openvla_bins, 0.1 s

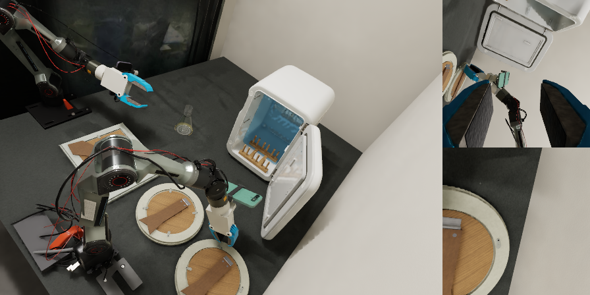R 17 306 888, 12 77 63, 87 22 -44, 25. L -284 -187 991, 86 49 -13, 43 -84 -33, 49. Camera 863, 27 -67 -69

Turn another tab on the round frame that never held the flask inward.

128 128 128 128 128 128 40 128 128 128 128 128 128 80
